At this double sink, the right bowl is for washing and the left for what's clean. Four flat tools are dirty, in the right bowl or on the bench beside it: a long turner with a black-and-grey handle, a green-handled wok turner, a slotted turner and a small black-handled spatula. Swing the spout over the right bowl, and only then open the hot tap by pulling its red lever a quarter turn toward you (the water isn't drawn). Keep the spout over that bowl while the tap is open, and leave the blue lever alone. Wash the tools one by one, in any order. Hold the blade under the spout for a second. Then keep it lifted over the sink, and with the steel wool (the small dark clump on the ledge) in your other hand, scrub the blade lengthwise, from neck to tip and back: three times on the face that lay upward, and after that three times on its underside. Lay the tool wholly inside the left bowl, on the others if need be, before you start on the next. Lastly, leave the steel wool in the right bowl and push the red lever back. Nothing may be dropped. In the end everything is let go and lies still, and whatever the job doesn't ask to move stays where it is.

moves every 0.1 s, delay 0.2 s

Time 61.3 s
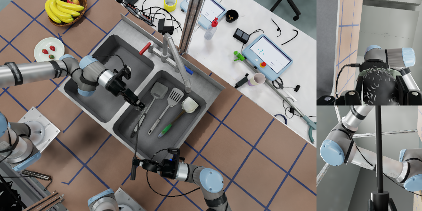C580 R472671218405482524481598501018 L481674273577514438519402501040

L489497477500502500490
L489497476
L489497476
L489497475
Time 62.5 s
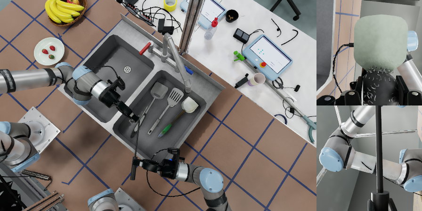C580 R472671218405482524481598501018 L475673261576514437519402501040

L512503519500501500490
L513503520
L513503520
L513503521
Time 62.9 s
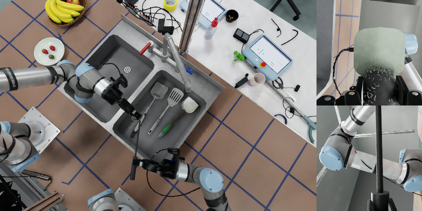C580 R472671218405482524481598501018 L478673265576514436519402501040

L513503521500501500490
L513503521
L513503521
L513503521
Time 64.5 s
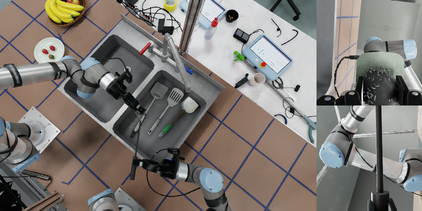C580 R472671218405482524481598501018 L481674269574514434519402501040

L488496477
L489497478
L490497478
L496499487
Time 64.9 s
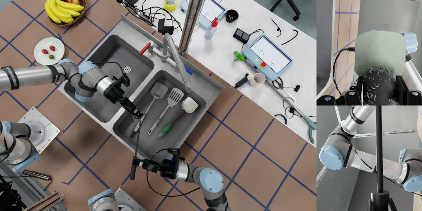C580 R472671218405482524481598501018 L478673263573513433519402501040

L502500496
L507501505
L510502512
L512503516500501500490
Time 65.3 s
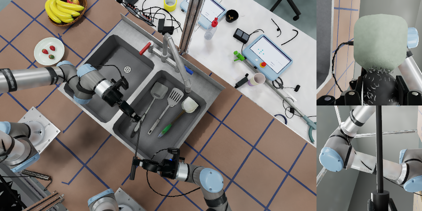C580 R472671218405482524481598501018 L477673261573513433519402501040

L513503519
L514503520
L514503520
L514503520
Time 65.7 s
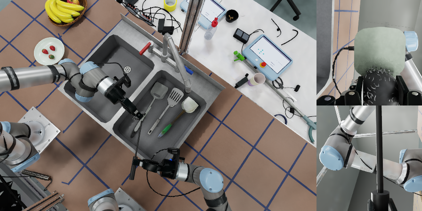C580 R472671218405482524481598501018 L480673264573514433519402501040

L514503520500501500490
L514503520
L514503520
L514503520
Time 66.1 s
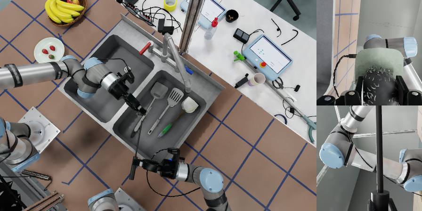C580 R472671218405482524481598501018 L483674269572513432519402501040

L513503520
L507502510500501500490
L500500500
L495499490
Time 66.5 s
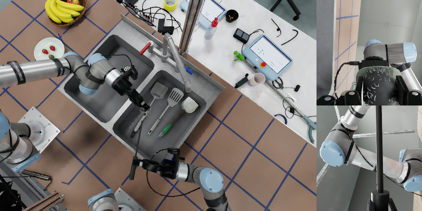C580 R472671218405482524481598501018 L486675274572513432519402500040

L491498484
L488497479500501500490
L488497479
L488497478
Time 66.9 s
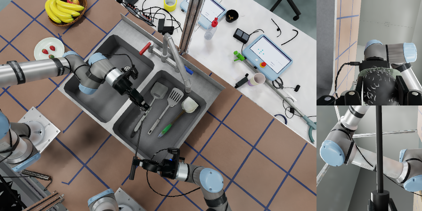C580 R472671218405482524481598501018 L486675273572513432519402501040

L488497478500502500490
L487497477
L487496477
L487496476
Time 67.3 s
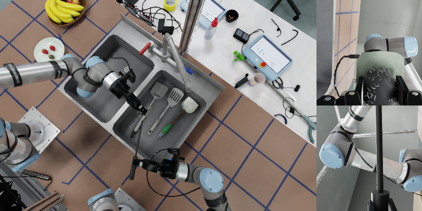C580 R472671218405482524481598501018 L483674268571513431519402500040

L487496477
L488497478
L489497479
L484492489500499503490
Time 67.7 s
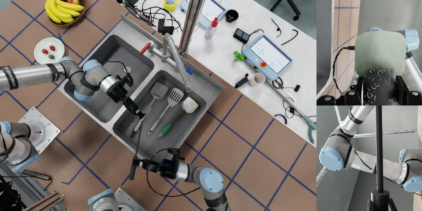C580 R472671218405482524481598501018 L480674263571513430519402500040

L478486499501498506490
L468478511502496510490
L459472521503495513490
L448465529504493517490
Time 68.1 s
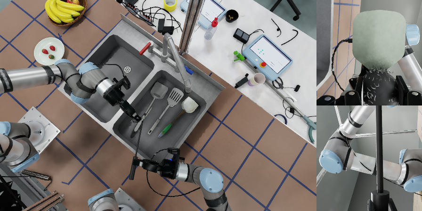C580 R472671218405482524481598501018 L476671261571516431522402500040

L439459534505492520490
L433455537506491522490
L446464528505493517490
L444462529505493518490
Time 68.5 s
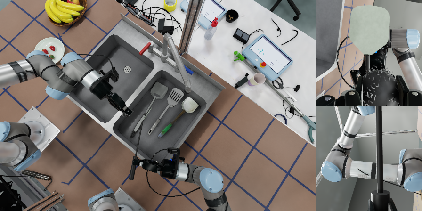C580 R472671218405482524481598501018 L466664268572526436534406499040

L442460531505492519490
L437456536505491521490
L432452540506490522490
L446462530504492517490
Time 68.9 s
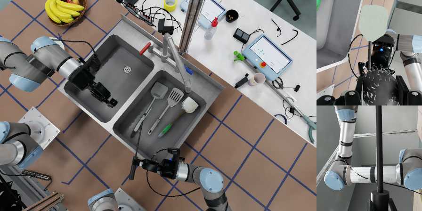C580 R472671218405482524481598501018 L453655276571540442548412498040

L444461531505492518490
L443460532505492519490
L438456536505491521490
L433452540506491522490
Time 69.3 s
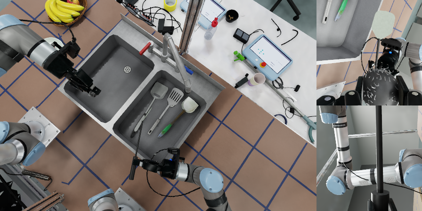C580 R472671218405482524481598501018 L439645285567554449562422499040

L447462531504493517490
L445461531504492518490
L443460532505492519490
L437456536505491521490
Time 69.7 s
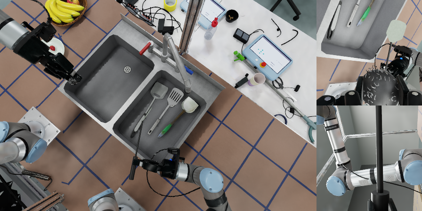C580 R472671218405482524481598501018 L425635294560567456574433500040

L432452540506490523490
L446463532504492518490
L445462533504492518490
L461473523503494513490
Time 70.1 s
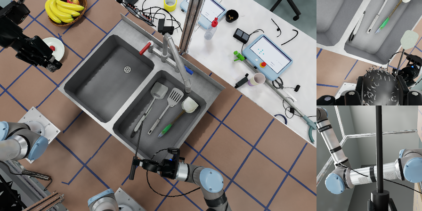C580 R472671218405482524481598501018 L411624303551578463584446503040

L473481515502496509490
L484489508501498505490
L492495504501499503490
L496498502
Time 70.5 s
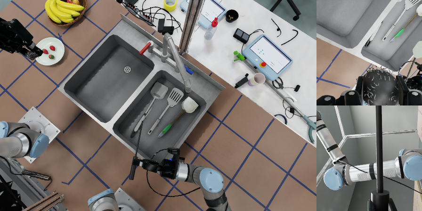C580 R472671218405482524481598501018 L400617309544584468590456507040

L498499501
hold
hold
hold
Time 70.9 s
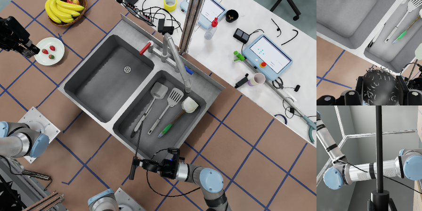C580 R472671218405482524481598501018 L399616310542585469590458507040

hold
R501500503499499492490
R503501506498498484490
R505502509497498476490
R506502511496498471490
R507502513495498468490
R508502513495498466490
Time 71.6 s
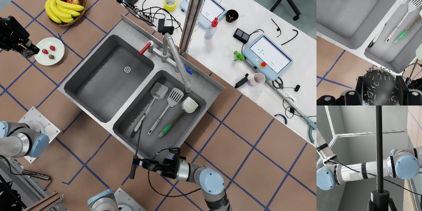C580 R472672219403495523495600499018 L399616310542585469590458507040

R508502513495498466490
R508501513495498465490
R509501513495498465490
R509501513495498465490
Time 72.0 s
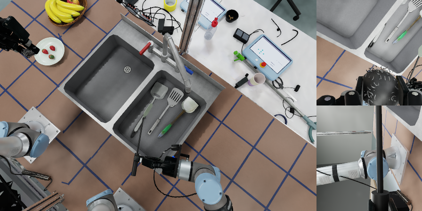C580 R473672222404519521519598495018 L399616310542585469590458507040

R509501513495498465490
R509501513495498466490
R508500510496498473490
R507500510497498475490
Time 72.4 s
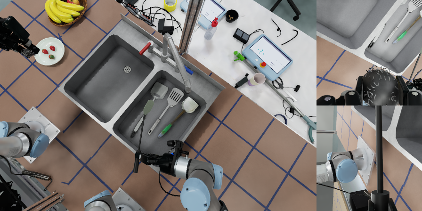C580 R475673225413547517546588491018 L399616310542585469590458507040

R507500509497499477490
R507500508497499478490
R506500508497499479490
R506500507497499480490
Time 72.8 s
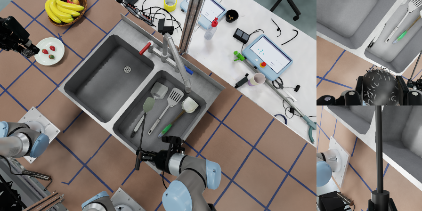C580 R477673227425565514564576489018 L399616310542585469590458507040

R505500507497499481490
R505500506497499482490
R505500506498499484490
R504500505498499485490
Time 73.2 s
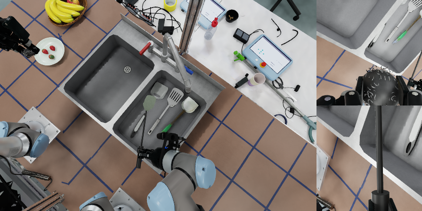C580 R478673229437577511576564488018 L399616310542585469590458507040

R504500505498499486490
R504500505498499488490
R504500504498499489490
R503500504499499489490
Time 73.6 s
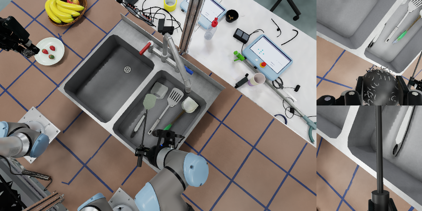C580 R479673230448585509584553487018 L399616310542585469590458507040

R503500503499499491490
R502500503499499491490
R503501503499500492490
R503501503499500491490
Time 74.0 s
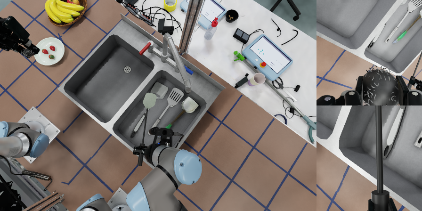C580 R480673231456589507589545488018 L399616310542585469590458507040

R503500503499500491490
R503500503499499490490
R503500503498499490490
R503500504498499490490
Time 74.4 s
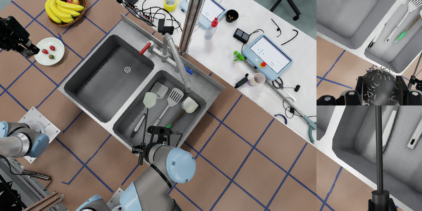C580 R481673232462592506591538487018 L399616310542585469590458507040

R502500503499499492490
R502500502499500495490
R501500501500500497490
hold
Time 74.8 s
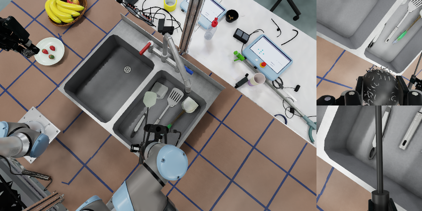C580 R481673233468595505594532488018 L399616310542585469590458507040

hold
hold
hold
hold
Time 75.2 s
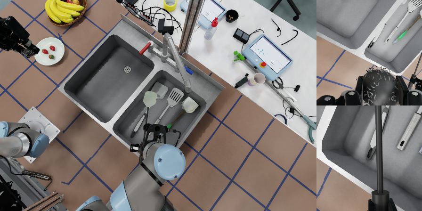C580 R481673233470595505594530487018 L399616310542585469590458507040

R500500502
R500499509498502499490
R499499520497503498490
R497498534495506496490
R494498549493508495490
R489499564492510493490
R482502577492513492490
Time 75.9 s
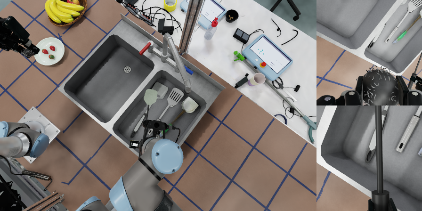C580 R481673238472596503595528484018 L399616310542585469590458507040

R472505589492515491490
R461509598493516489490
R449513605493517489490
R436517608495518488490
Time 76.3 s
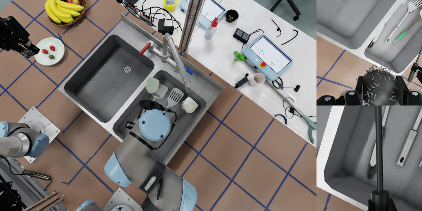C580 R477673254478598499594521473018 L399616310542585469590458507040

R447515583496514491490
R438518582498514491490
R430521579499515491490
R419524581500516491490
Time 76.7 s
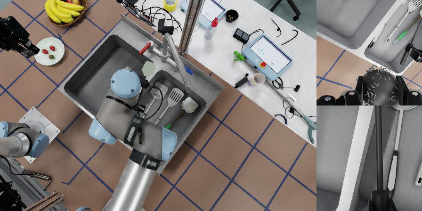C580 R465677278487599497591511460018 L399616310542585469590458507040

R412527579501516491490
R410528571502515492490
R415526560503513493490
R427523548503511494490
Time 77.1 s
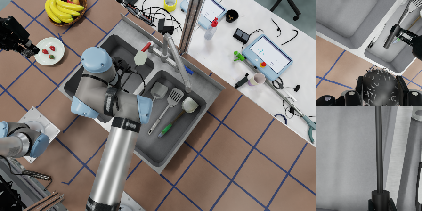C580 R445683299495600498585503447018 L399616310542585469590458507040

R445518534502508496490
R464512522501505497490
R479508513501503499490
R489504507
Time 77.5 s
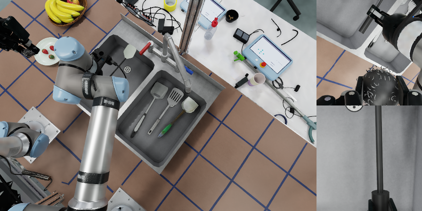C580 R430687309499600500581501441018 L399616310542585469590458507040

R495503503
R498502502
R499501501
hold
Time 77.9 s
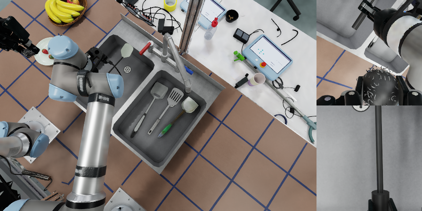C580 R426688311500600501579500439018 L399616310542585469590458507040

hold
hold
hold
hold
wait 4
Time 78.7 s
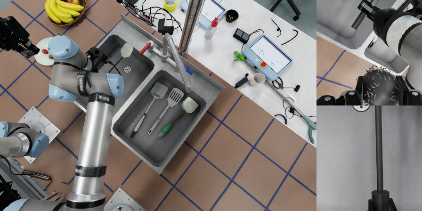C580 R426689311500600501579501439018 L399616310542585469590458507040

hold
R500510502
R500537506
R500574508
R500609507
R500631502500500499490
R501607499
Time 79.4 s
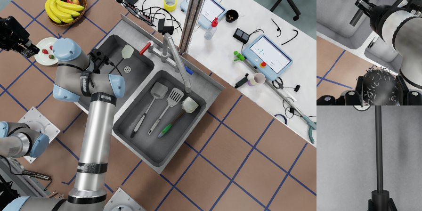C580 R426696313500600501579501439018 L399616310542585469590458507040

R501601493
R501579491
R500556492
R500536494
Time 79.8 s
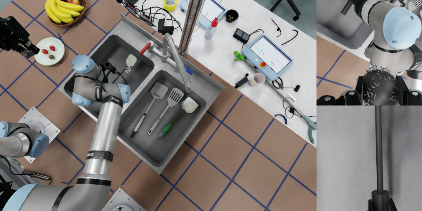C580 R426726313500600501579500439018 L399616310542585469590458507040

R500520497
R501510498
R501504499
hold
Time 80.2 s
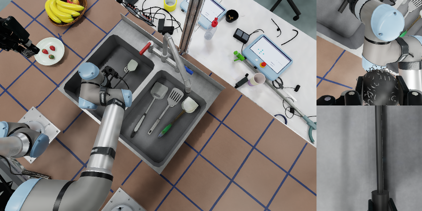C580 R426735311500600501579500439018 L399616310542585469590458507040

hold
R501497500
R501497501
R500497501
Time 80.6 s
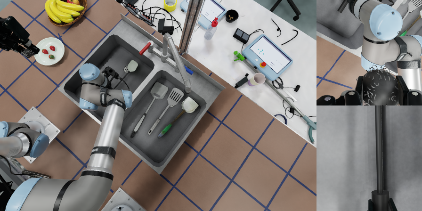C580 R426736311501600500579500439018 L399616310542585469590458507040

R500497501
R500497501
R500498501
R500498501
R500498501
R500498501
R500498501
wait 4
R500502500
R500504500
R500507500
R500508500
R500510499
R500511498
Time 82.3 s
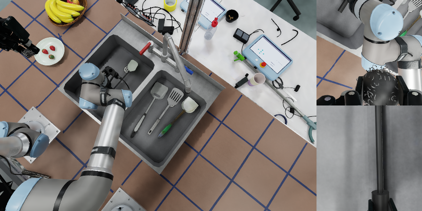C580 R426735312501600501579500439018 L399616310542585469590458507040

R500511498500500500490
R500510499
R500509499
R500509499
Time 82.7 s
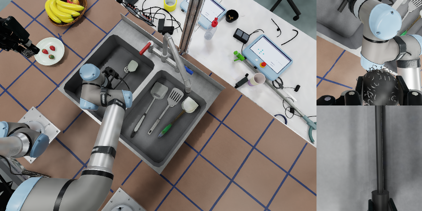C580 R426737312501600501579500439018 L399616310542585469590458507040

R500508499
R500508499
R500508499
R500508499
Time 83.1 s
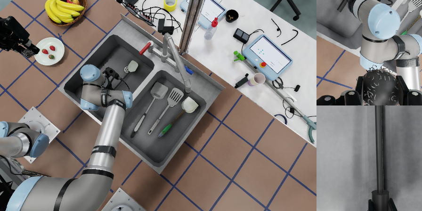C580 R426738312501600501579500439018 L399616310542585469590458507040

R500508499
R500508499
R500508499500500499490
R500508499
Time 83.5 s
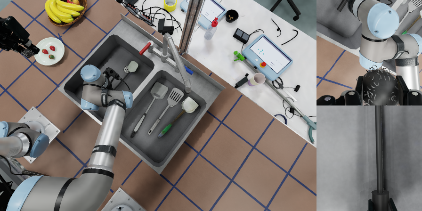C580 R426739312501600501579500439018 L399616310542585469590458507040

R500508498
R500507498
R500506498
R500505499
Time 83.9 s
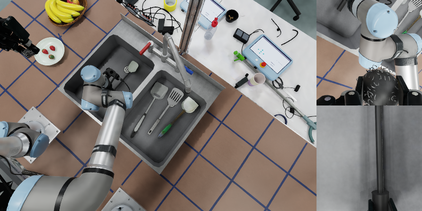C580 R426740312501600502579500439018 L399616310542585469590458507040

R500504499
R499504499
R499503499
R499503499
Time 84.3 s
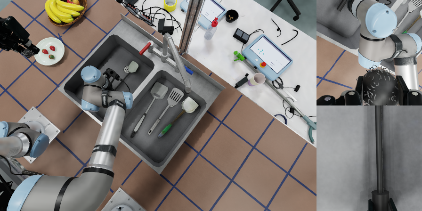C580 R426740312502600502579500439018 L399616310542585469590458507040

R499502499
R500502499
R500502499
hold
R500501500500500500521
R500500500500500500521
R500500500500500500521
R500499500500500500521
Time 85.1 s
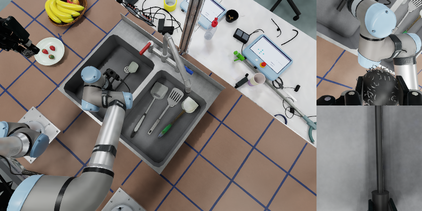C580 R426741311502600502579500439018 L399616310542585469590458507040

R500499500500500500516
hold
R500489500
R500479500
